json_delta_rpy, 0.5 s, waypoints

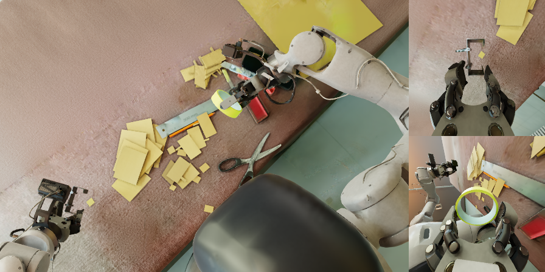R 378 -208 129, 18 85 -49, 8 -51 -86, 90. L 429 277 76, 27 -39 -88, -82 -57 0, 40. Camera 194 25 1173, 15 -12 -98, -64 -77 0

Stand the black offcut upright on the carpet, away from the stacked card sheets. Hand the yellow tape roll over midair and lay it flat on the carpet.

{"right": {"position": {"x": -10.4, "y": 151.6, "z": 20.0}, "rotation": {"roll": 21.2, "pitch": 3.1, "yaw": 0.4}, "grip": 0.60}, "left": {"position": {"x": -8.4, "y": 78.4, "z": -40.6}, "rotation": {"roll": 0.4, "pitch": 0.0, "yaw": -4.8}, "grip": 0.19}}
